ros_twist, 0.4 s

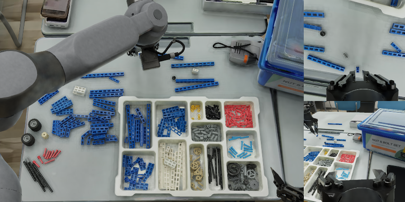R 302 -317 138, 79 22 -56, 26 -97 -2, 88. L 661 36 20, 27 7 -96, -24 97 1, 17. Camera 111 2 997, 38 0 -93, 0 -100 0

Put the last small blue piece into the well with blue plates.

right_twist: {linear: {x: 0.000, y: 0.000, z: 0.000}, angular: {x: 0.00, y: 0.00, z: 0.00}}
right_gripper: {position: 0.088}
left_twist: {linear: {x: 0.003, y: -0.001, z: -0.016}, angular: {x: -0.02, y: 0.00, z: 0.02}}
left_gripper: {position: 0.000}
